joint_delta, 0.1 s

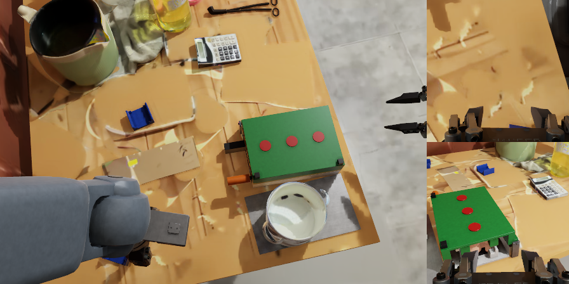R joints -117 -30 51 75 85 25 -67, 493 -288 133, 14 84 -53, 99 -17 0, 51. L joints 84 76 -48 -139 -87 24 19, 252 173 76, 2 5 -100, -100 10 -2, 58. Camera 158 -8 868, 35 8 -93, 3 -100 -7

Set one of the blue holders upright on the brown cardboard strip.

R500500500500500500500501 L497511517475540500491508
